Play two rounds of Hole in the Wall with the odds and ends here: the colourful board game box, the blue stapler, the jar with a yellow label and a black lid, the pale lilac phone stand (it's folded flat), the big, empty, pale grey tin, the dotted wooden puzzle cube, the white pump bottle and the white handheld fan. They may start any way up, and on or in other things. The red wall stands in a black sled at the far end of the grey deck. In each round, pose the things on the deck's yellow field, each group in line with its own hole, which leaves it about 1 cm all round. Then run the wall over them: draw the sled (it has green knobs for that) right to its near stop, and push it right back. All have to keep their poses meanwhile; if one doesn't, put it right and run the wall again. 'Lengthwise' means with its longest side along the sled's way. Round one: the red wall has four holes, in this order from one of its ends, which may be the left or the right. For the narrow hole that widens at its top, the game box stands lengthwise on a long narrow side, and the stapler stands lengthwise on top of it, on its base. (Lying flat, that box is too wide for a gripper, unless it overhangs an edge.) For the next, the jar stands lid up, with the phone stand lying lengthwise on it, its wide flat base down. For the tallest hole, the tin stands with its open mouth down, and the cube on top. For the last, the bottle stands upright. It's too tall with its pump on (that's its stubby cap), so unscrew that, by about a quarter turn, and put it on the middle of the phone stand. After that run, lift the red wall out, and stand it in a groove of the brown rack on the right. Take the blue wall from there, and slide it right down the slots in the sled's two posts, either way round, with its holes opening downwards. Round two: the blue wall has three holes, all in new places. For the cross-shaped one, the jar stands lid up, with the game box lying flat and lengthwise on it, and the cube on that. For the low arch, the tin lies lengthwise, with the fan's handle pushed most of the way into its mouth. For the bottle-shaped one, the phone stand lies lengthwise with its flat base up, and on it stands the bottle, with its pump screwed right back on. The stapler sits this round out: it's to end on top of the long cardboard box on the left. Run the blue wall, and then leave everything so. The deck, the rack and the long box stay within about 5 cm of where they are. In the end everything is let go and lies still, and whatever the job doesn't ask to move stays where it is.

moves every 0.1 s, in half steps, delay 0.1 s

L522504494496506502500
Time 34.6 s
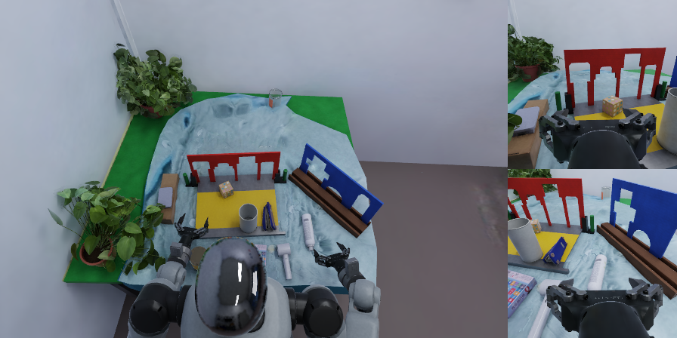C557 R575811359480560578597500525102e568769214 L439809394518526595598499482102e404783233

L545508487493510502500
L565508485493514502500
L572508482492516504500e477502517
L571508484492516504500e474504523
L571508484492516504500
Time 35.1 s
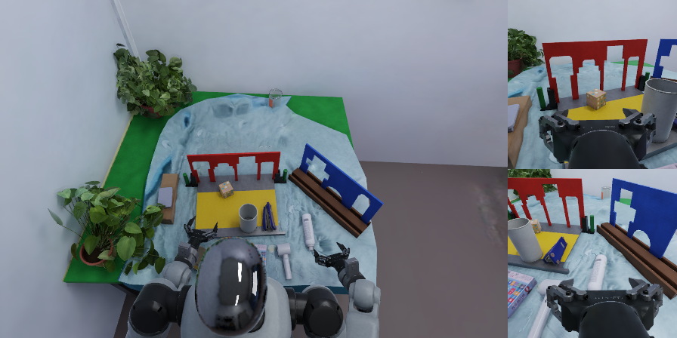C557 R575811359480560578597500525102e568769214 L452811390526532591596500472102e402783235

L572510482489516504500
L569508483490514503500
L571506484492514504500
L571510484492516504500
L565506485493514502500e489518537
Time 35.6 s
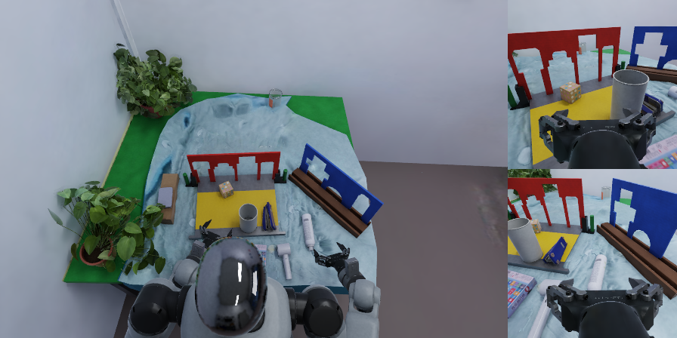C557 R575811359480560578597500525102e568769214 L470815385536541583592501460102e400786241

L540504491496508502500e486510527
L535504491496508502500
L533504493495508504500
L533504493496508502500
L526500495497506500500
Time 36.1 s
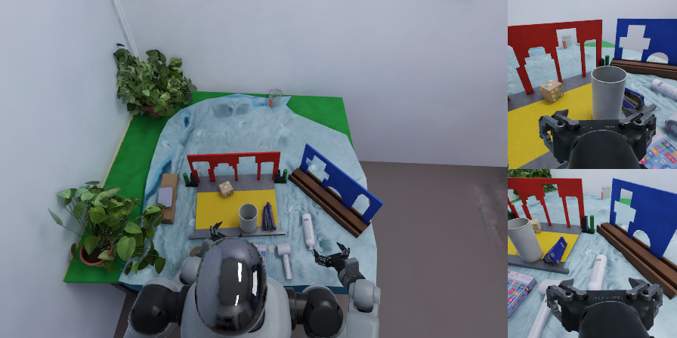C557 R575811359480560578597500525102e568769214 L479817383541546578588501453102e399789247

L522504494
L518502496497504500500e486504522
L515504497e480502525
L511502499499504502500
L516504495
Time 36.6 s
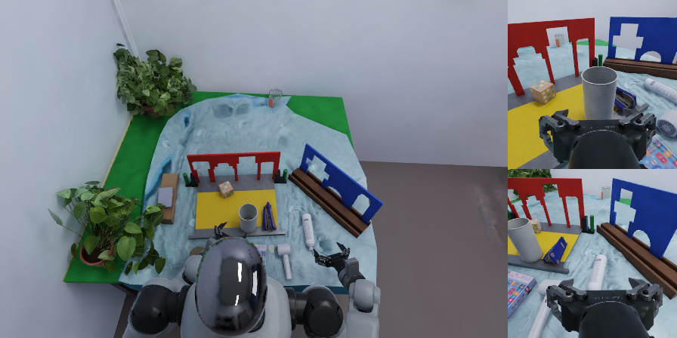C557 R575811359480560578597500525102e568769214 L485817381544548576586500449102e397791252

L512504497498504503500
L507504498e492502514
Le491500508
hold
hold
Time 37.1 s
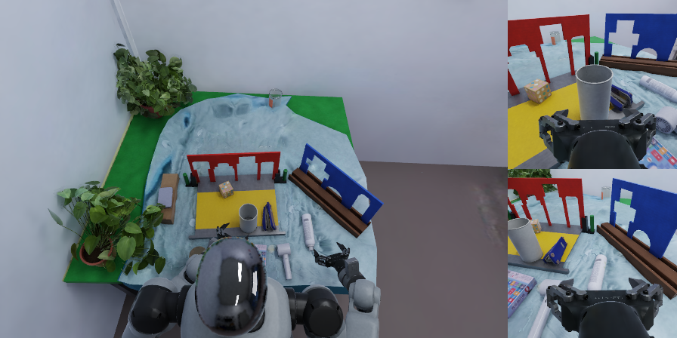C557 R575811359480560578597500525102e568769214 L487818381545550574585500448102e397792255

hold
L513512523
L524526544
L530538553
L532544553
L520530533e504514544
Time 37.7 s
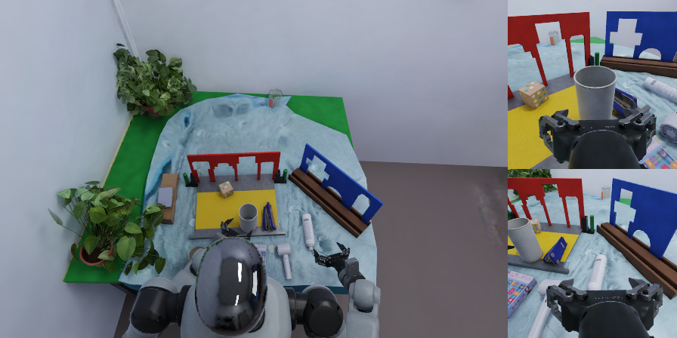C557 R575811359480560578597500525102e568769214 L492822389546549574585500448102e401796262

L518528532e499510544
L524532541
L518524532
L511520521
L512518520e496502532
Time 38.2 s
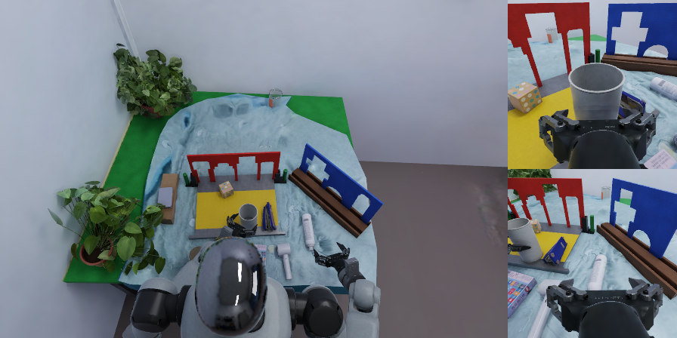C557 R575811359480560578597500525102e568769214 L497828397545549574585500448102e404800272

L511512516501500498460e493500525
L501508506500500500460
L498506499499500502460
L498504499499500502460
L498504499500500500460
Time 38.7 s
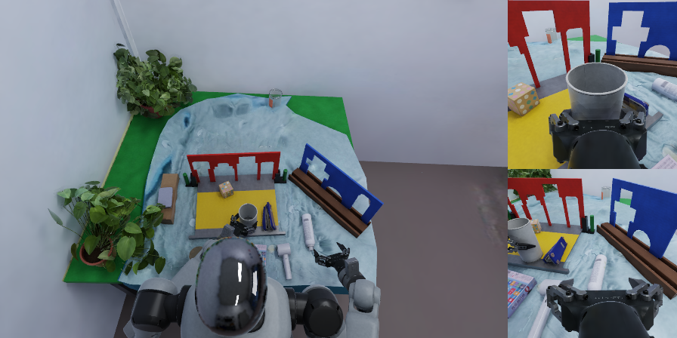C557 R575811359480560578597500525102e568769214 L498829400546549574585500448082e403800275

L498504499500500500460
L498492499
L500482497
L500454500
L500432503e461488551
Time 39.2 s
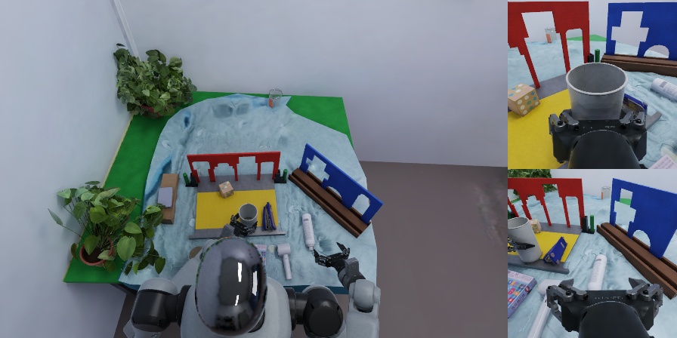C557 R575811359480560578597500525102e568769214 L498828399546549574585500447082e403800275

L501446506e460488548
L500476503
L504500495
hold
hold
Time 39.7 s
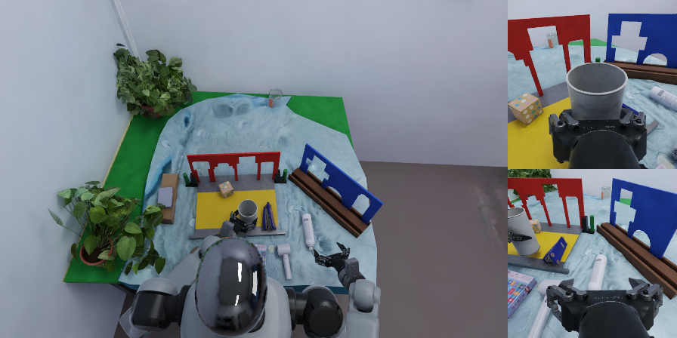C557 R575811359480560578597500525102e568769214 L498820400546549574585500448082e399799282

hold
R486504505501498506500 L498484499497498490490
R471508508500494513500 L498470499495498481490
R455510513500492520500e529500512 L496448499495496471490e478488493
R448510515500492523500e536498513 L491436498493496464490e468484493
R438512515497490523500 L485434496493496464490
R431510517496490525500 L484434495493494464490
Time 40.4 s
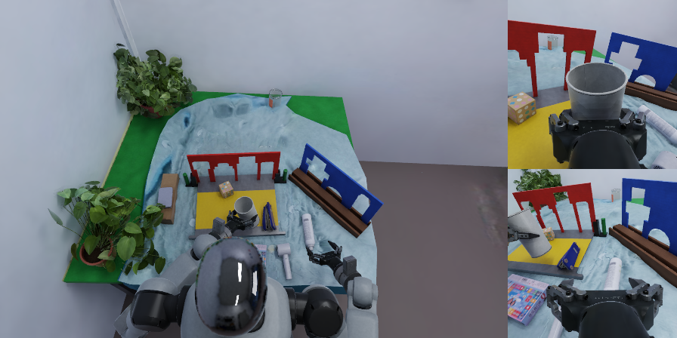C557 R565812361467556576594515530102e572769216 L498810399555542573584477450082e395797279

R456504511498494516500 L489460494496496479490e468482498
R455500509496496515500e531496512 L489462494496498479490e457476507
R439498511495494519500e541494516 L486454492494498472490
R445500506495492514500 L488460496494496478490
R445496508493494515500 L485462493494496478490e469480491
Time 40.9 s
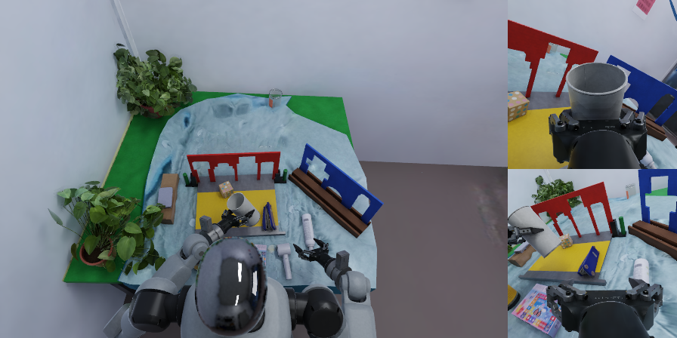C557 R551812364454551573589531534102e578771221 L495798397561532572577455455082e389793275

R436492511492494519500e533506526 L483454489493496469490e461472485
R446492511495496516500e544492521 L481464492496498479490
R448494505493494515500 L481466488494498478490
R434490507491492518500 L477456484492496471490
R448492508493494515500e529504528 L480466487494496478490e484482472
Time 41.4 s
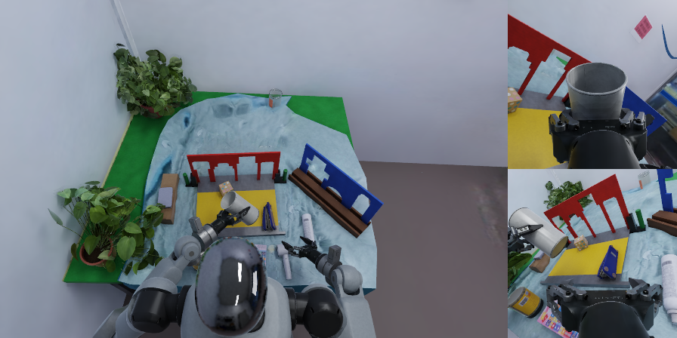C557 R537811366444548567581547535102e584773226 L491788394566522572565436460082e384789270

R448488508493496515500e536500528 L477466487496496476490e483478469
R438492502489494517500 L471462482495498471490
R448490502492494514500 L475472486496498479490
R449484504492494514500e543496536 L471476485494496478490
R438480502488494519500e554492547 L467466477492496468490
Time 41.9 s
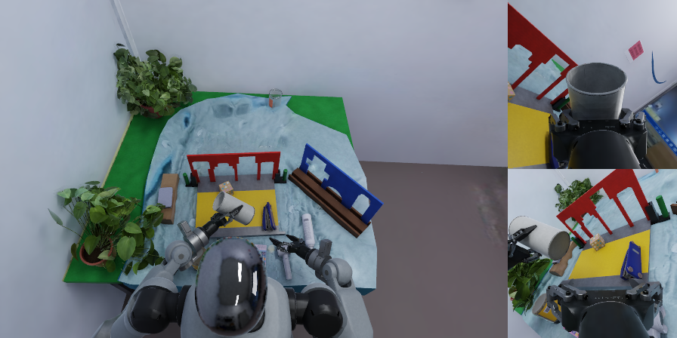C557 R525808367435544562573559534102e589776232 L485780391568512573552423464082e381785262

R450486499493494512500 L472478484494496478490
R450484499491494511500 L468480483494496478490
R440478499487494517500e527508546 L461476475493496469490
R452480500492494514500e537494544 L469486481494496478490
R454482497491494511500 L466492481494496478490
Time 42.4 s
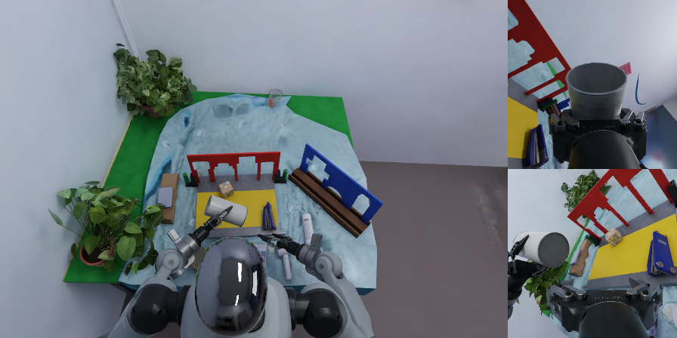C557 R511803368426540555562573530102e597776242 L477773385567499574532410470082e382779249

R441478495488492516500 L457488474492496471490
R451478498492494514500e518506539 L463500482492496478490
R453476499490494513500e523502543 L466506481493498477490e519484459
R445476493486494515500 L458506475493498469490
R454476494491494511500 L462514481493496479490
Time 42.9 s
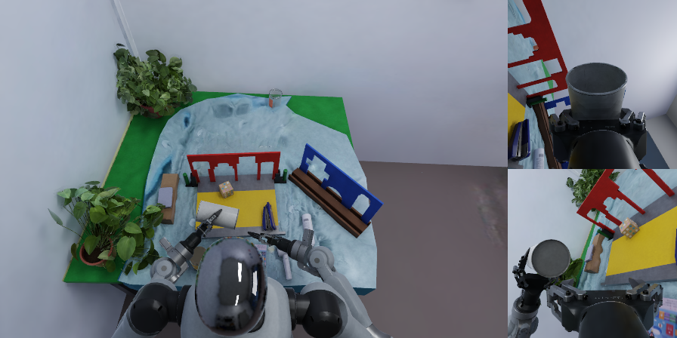C557 R498798367419535547550583525102e602778252 L468770379564487576509403476082e385774238

R452472490491494511500e517502541 L466520481493496479490
R445464490487494513500e524500554 L463520476492496471490
R454474487491494508500 L468528483490496477490
R459470488492496507500 L474532485492498478490
R458466485489496507500e517496546 L477530484494498475490
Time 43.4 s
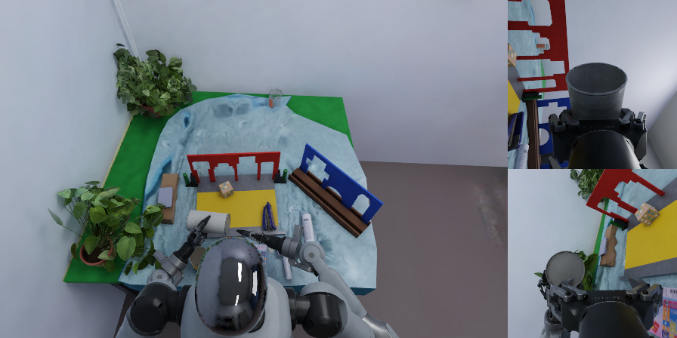C557 R486791365414531540541590518102e603780262 L460774374558479578489402482082e389770231

R457460484492494507500e527488554 L477540487492496478490
R479484488 L486526492494498488490e492494501
R483484489497498500500 L491520495496498489490e487496507
R483484489e527478534 L494520495497500488490
R481476488497498500500e532472540 L495524496497500488490
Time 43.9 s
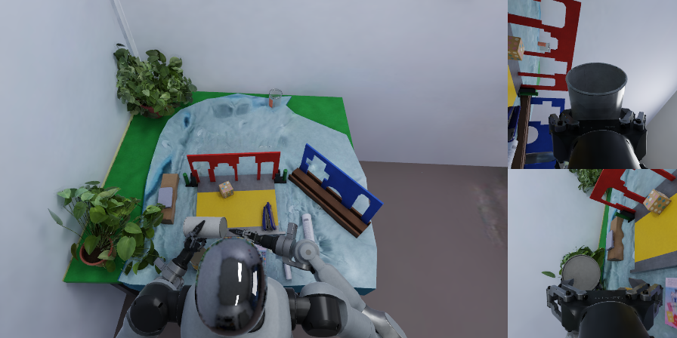C557 R479785362412530537537592513102e606780269 L456780371554474580475404486082e389769230

R485486486 L493518499497498490490
R489488491497498500500 L493514499498498493490
R491490493e516484522 L496510499498500493490e488498509
R491488495e519482525 L496508499498500493490e484498511
R491492493 L498510499499500494490
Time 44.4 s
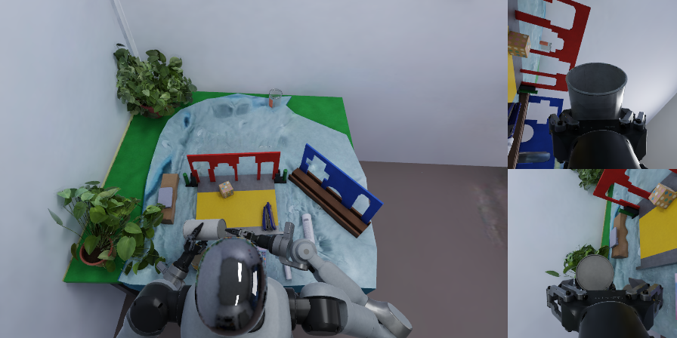C557 R476781360411531535536592511102e610776276 L455784371551472581467406488082e389771231

R491492493497500500500 L497510500499498494490
R494492495 L497508500
R495492496e509490515 Le491498505
R498496499e510488513 Le488496506
hold
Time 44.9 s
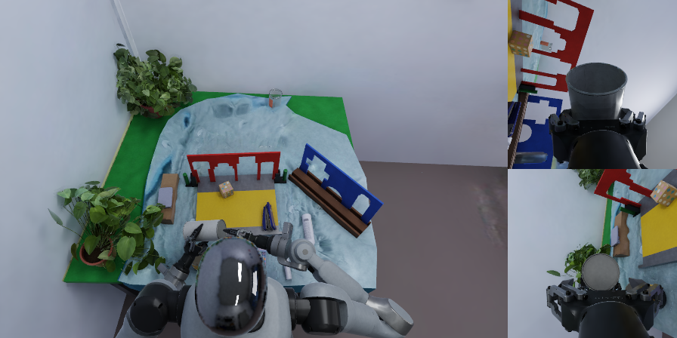C557 R475780359411531535536593510102e611776279 L454785370550471582465407488082e388771231

hold
hold
R471510508
R451518515502500501500
R457512513
R467510513
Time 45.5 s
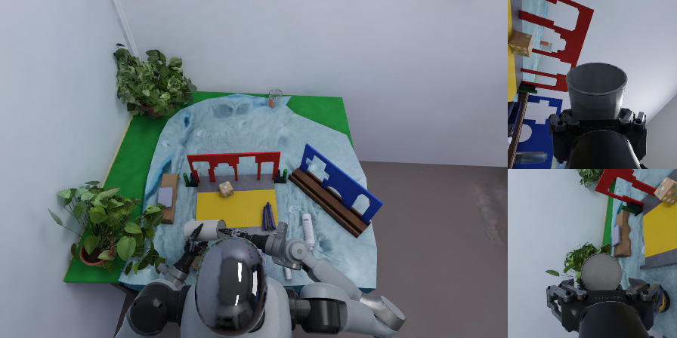C557 R470782360411531535536593511102e608780281 L454785370550471582465407488082e388771232

R468510515
R466510514
R473510512e483514522
R480508510e490508520
R485506506
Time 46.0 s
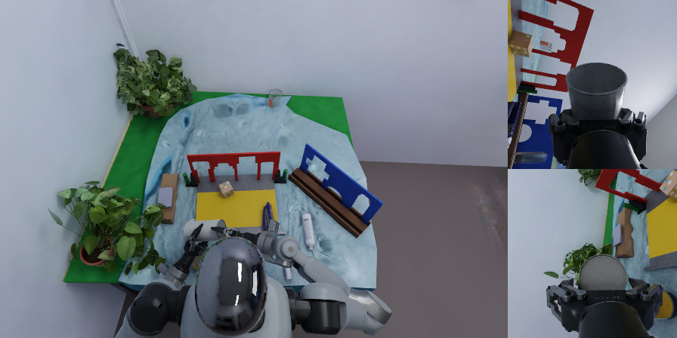C557 R462784363411530535536593511102e601786287 L454785370550471582465407488082e388771232

R486504505
R488504506
R489504507
R489506507
R488506506
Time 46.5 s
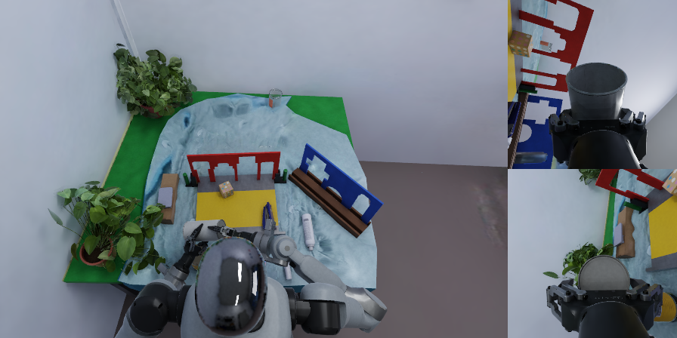C557 R459785364411530534536593511102e598788289 L454785370550471582465407488082e388771232

R492504504500502500460
R498500503500502500460
R499500502500500500460e504496505
R498500499500500500460
R498500499499500502460
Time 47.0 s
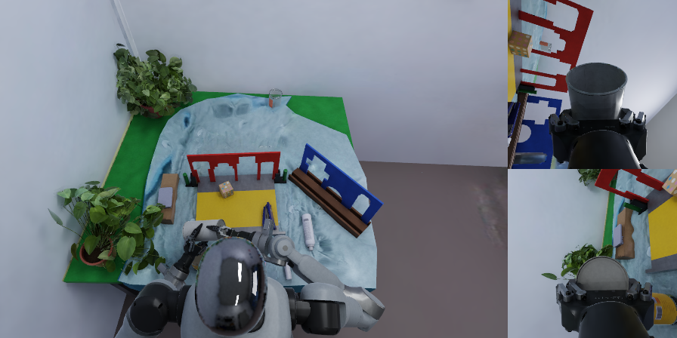C557 R458786365412530535536593511082e597789290 L454785371549470582465407488082e388771232

R498500499499500502460
hold
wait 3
L501500498498500499520
L501500498498500499520
L500500500500500500518
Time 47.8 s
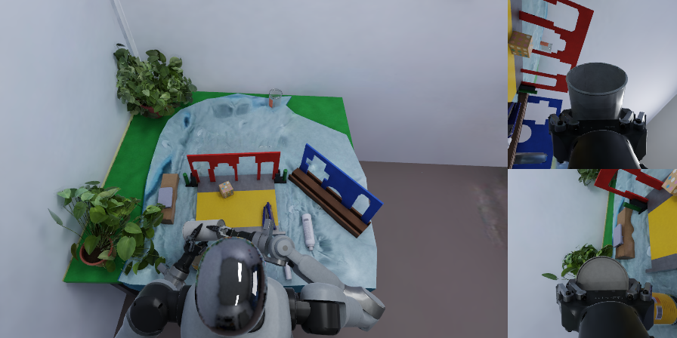C557 R458786365411530535536593510082e597789290 L454785371549471582465407488089e388771232

L497500500500500500506
hold
L497500500
L496500502
L491504493
L485506483
L471518462
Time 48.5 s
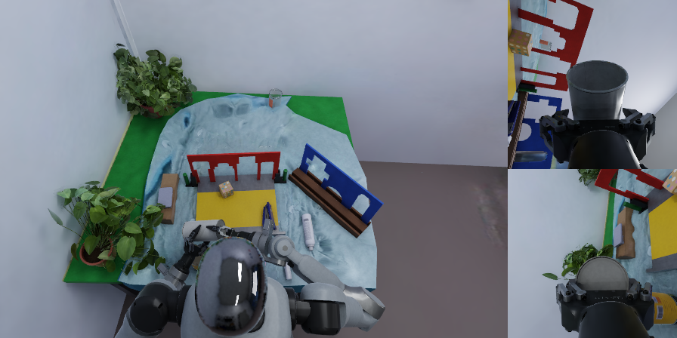C557 R458786365411530535535593510082e597789290 L454785369550470581465407488101e387769231

L462522448
L457530441
L457528441e474454488
L471522462e474466498
L473522464
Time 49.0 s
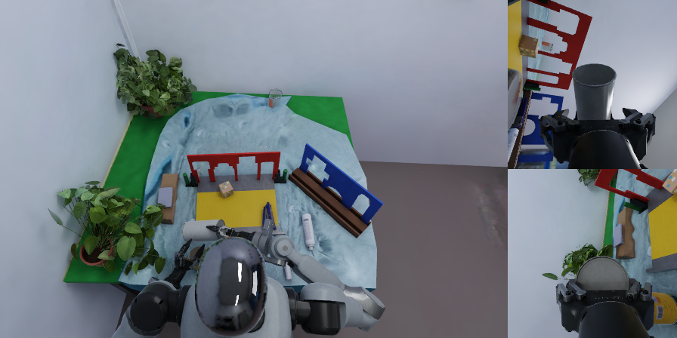C557 R458786365411530535536593510082e597789290 L446790357550470581465407488101e384760227

L465520450
L469522461
R511506516500500490490 L475510473501500508500
R518514532499500482490e504490546 L478498473505500516500e474458500
R527516554500500474490 L479492478505500526500e471446498
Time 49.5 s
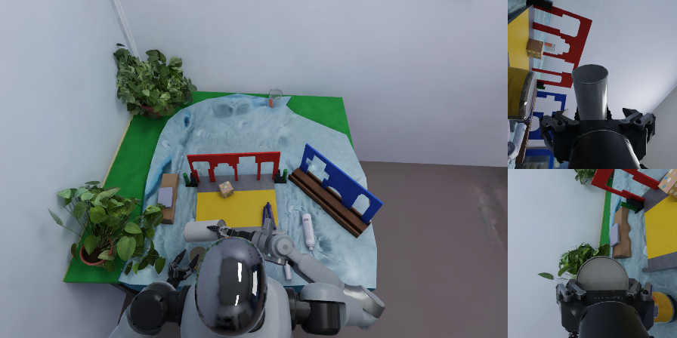C557 R459787366413534535540591510082e597788293 L441793347552471581468406487101e381753225

R532524563499500469490 L490482487507502531500
R527516554500500477490 L492478497507502523500
R524512554500500477490 L491488493506502522500
R530524559498500470490 L487496487506502528500
R524514554498500476490e498470572 L487498490506500522500
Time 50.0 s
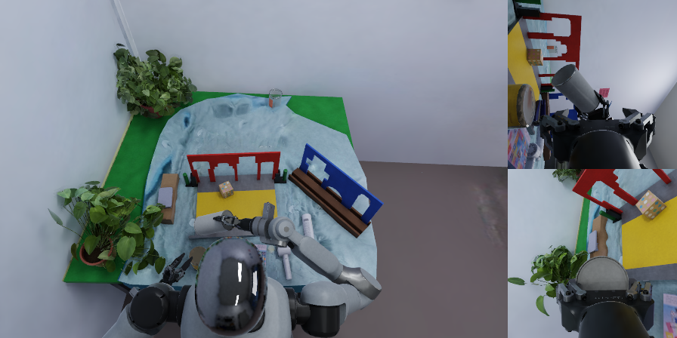C557 R465792377422553533558581508082e596785306 L439790344559479578488402483101e376743225

R525516552498500476490e498464572 L488504493507500523500
R535524560498500470490 L487514490508502529500
R528516555498502476490 L488512493504502524500
R524516554498502476490 L489514494504502524500
R529522558498500470490e486452573 L492516494508502529500
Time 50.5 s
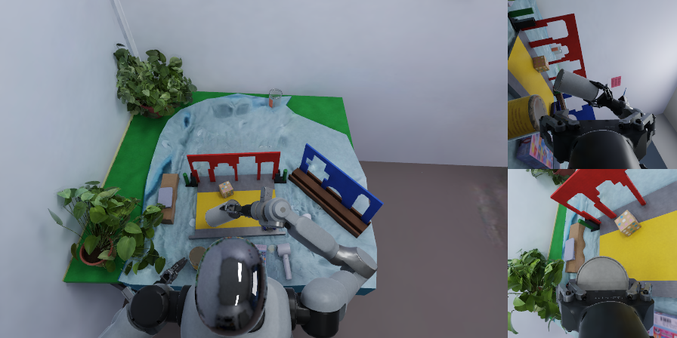C557 R473798391438571532577564506082e594778325 L437793341565490575512404477101e375736223

R525516552498500476490e497446566 L491514495507500523500e507490491
R530516556500500474490 L492514497506500522500e509492489
R533526559496500469490 L491520498506500528500
R525518552498502476490e487442559 L491514498506500522500
R525516552498502476490e490432558 L492512497507502523500
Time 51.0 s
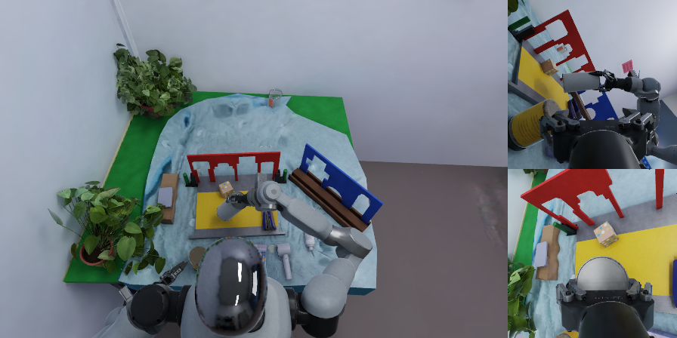C557 R479803402455584530589546506082e590769339 L436798339568501574532410471101e375733222

R537524559497500468490 L492518497508502529500
R531518554498500473490 L493514499507500521500
R528518552498500476490e474444546 L494514501507500521500
R535522560498502470490e468432551 L493520499508502529500
R533516556500502474490 L494512501506500522500
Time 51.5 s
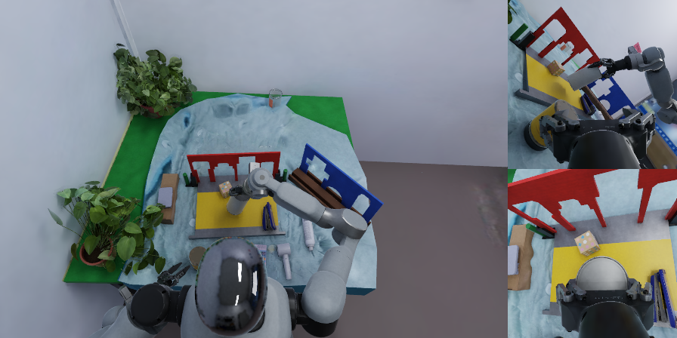C557 R486808415477593527597523505082e583754352 L435804338568513572552422464101e376730221

R528518552497502475490 L496512499506500522500e517496485
R534526557495502471490e451444540 L497520498508502529500e521496483
R525518550497502478490e462438536 L494512501508500522500
R521524534501502486490 L494512501507502523500
R515542519501500493490 L494522498508502532500
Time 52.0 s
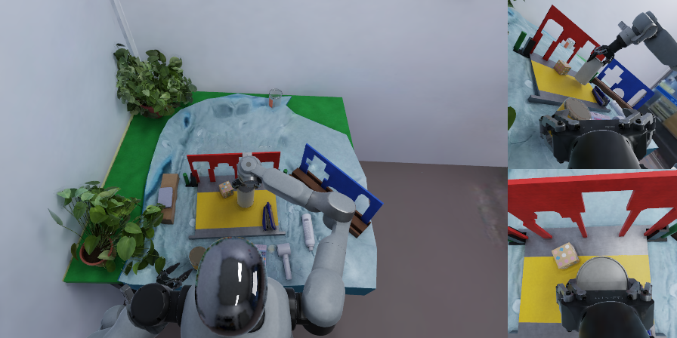C557 R492813426496597525600503504082e574742361 L435808338566522572566436459101e379729218

R508546506e492484507 L497522500510502536500e525496481
R506536502e498472509 L497522500510502536500e530500478
R508512506 L496522505510502536500
R508506503 L498520503510502536500
R506504502e497470508 L502508501505502519500
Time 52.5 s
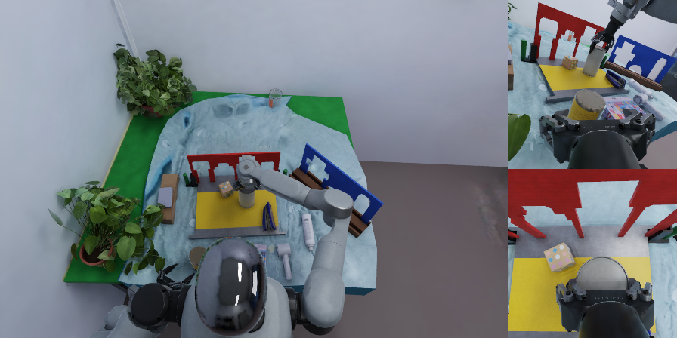C557 R493820429499597526600500505082e572739363 L434817337557539572582468452101e384728214

R506504502500502497521e498462509 L503508500506502515500e524506486
R507504501500502497521 L497516500507502521500e529512482
R504504501498500499518 L498512503507500521500
R503500502500500500507 L500504503504500511500
R505500504e500478503 L502502501504500508500
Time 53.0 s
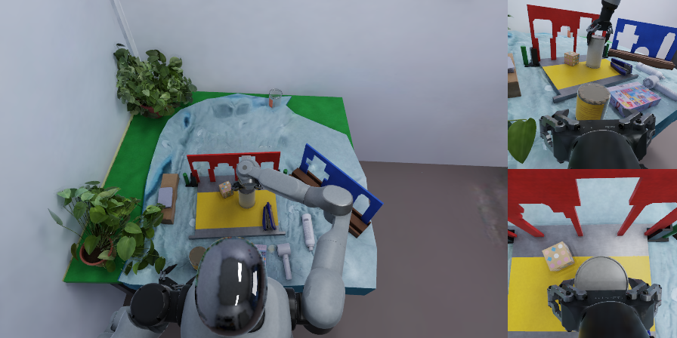C557 R493821428500597525600499505100e572734364 L434821337552545573585486449101e389728211

Re500476503 L499508502503500512500
R505498504 L500508503505500514500
L500508503505500514500e524510488
L500506503505500514500e525510487
L500500503502498507500
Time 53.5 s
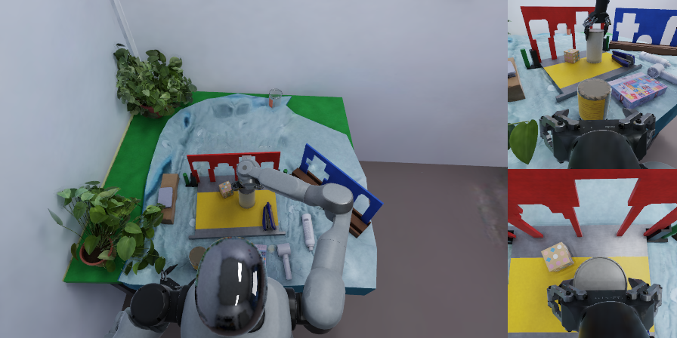C557 R494821429500597525600499505101e572732365 L434824337546549574585498448101e391729210

L502496504
L500498503
hold
hold
R501490498
R501482496
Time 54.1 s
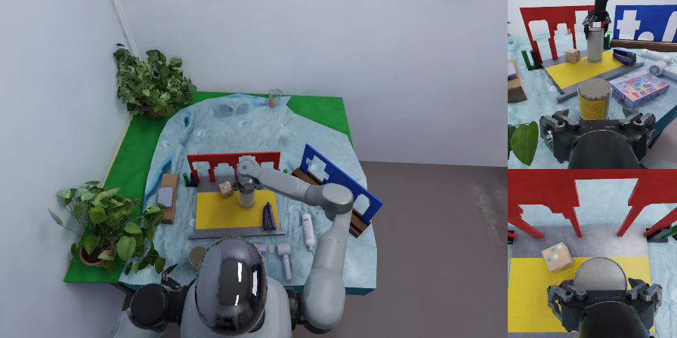C557 R493820428500597525600499505101e572731365 L434824337545550574585500448101e393730209

R503462492
R504446488
R503430487
R501428486
R503440490 L512514520
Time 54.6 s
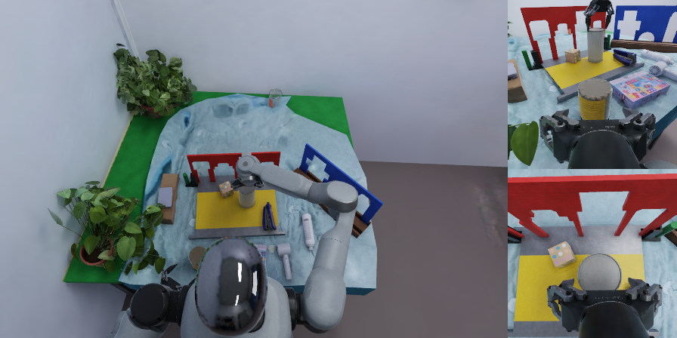C557 R493809425500597525600499504101e574726364 L434824337545550574586500448101e393731209

R503454492 L526528538
R504476495e506472499 L535534550
R503490500e503476500 L534538551
R506498502 L520524533
L520524530
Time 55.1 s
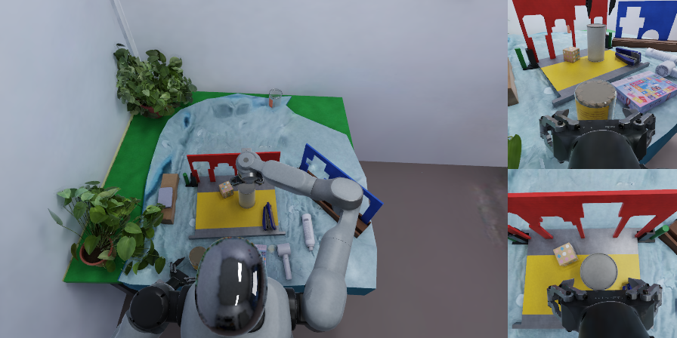C557 R494802424500597525600499505101e576720364 L440830347545549575586500449101e391745214

L525532540
L520520530
L512516520
L512518520
Re499488502 L509512515500502500460
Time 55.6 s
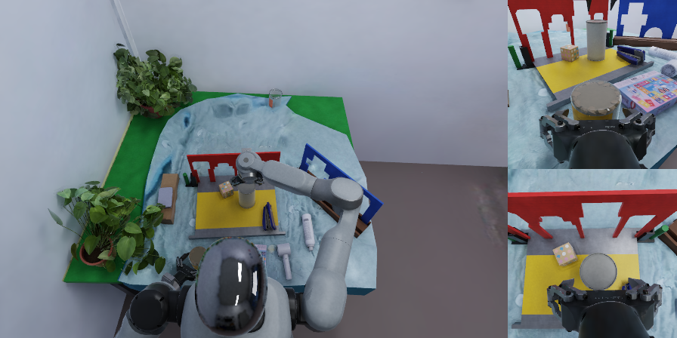C557 R494802424500597525600499504101e576720364 L445835354545549575586500449101e390755219

Re499488502 L502506504500502500460
L498504499500502500460e507504498
L498502499500500500460e507502498
L498502499500500500460
L498502499500500500460
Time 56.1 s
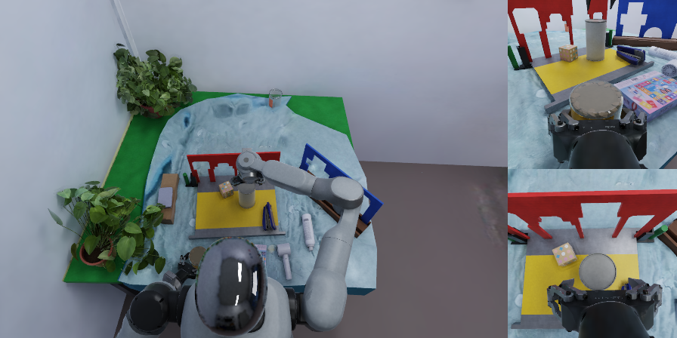C557 R494802424500597525600499504101e576718364 L445836356546549574585499448084e391758220

L498490499
L500480497
L501470498
L503466502
L503470502
